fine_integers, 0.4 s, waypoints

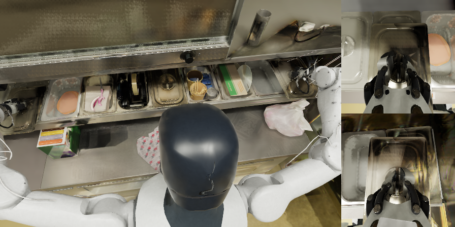R 542 -651 285, 76 -4 -65, -5 -100 0, 9. L 543 667 276, 76 -1 -65, -1 -100 0, 22. Camera -76 64 1017, 53 -8 -84, -14 -99 0
54170,-65072,28508,28352,-741,13057,945,54272,66693,27610,28481,-111,13168,2153

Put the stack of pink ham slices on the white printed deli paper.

56685,-55148,28652,28411,-252,13134,0,53847,65542,29821,28540,-16,13095,2892
